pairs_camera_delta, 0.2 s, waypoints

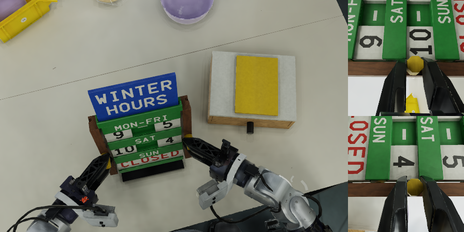R 28 54 804, -85 -44 30, -5 -50 -86, 15. L -128 84 795, 57 -72 39, 3 50 87, 15. Camera 939, 0 -31 -95

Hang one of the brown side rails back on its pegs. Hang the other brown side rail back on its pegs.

R: position x=-5 y=+2 z=+3 rotation rx=+0.1 ry=+0.2 rz=+0.0 grip=-15 | L: position x=+4 y=+0 z=+4 rotation rx=+0.1 ry=+0.0 rz=-0.2 grip=-15
